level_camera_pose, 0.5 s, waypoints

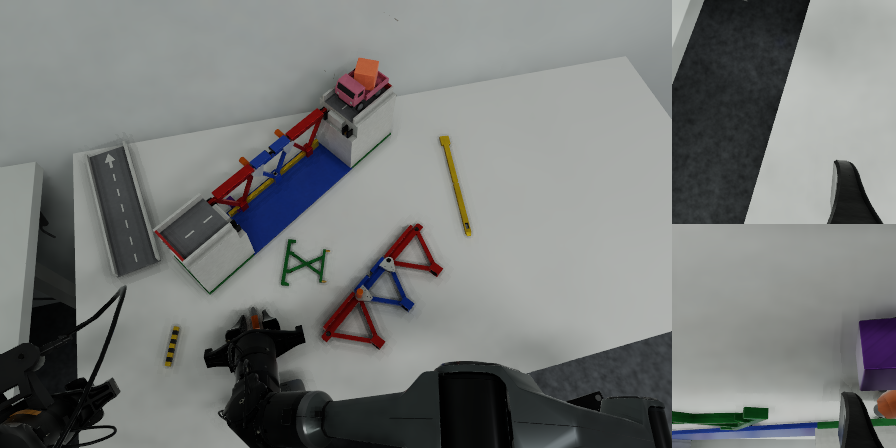R -130 725 169, -17 70 69, -97 1 -25, 28. L -332 616 42, -20 92 35, 86 0 51, 37. Camera 740, 0 90 43, 100 0 0
R468681292483570569403501475028 L417654260480592535586500551037

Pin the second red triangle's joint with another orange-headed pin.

R467682292483571568403501475000 L417654261480592535586500551037
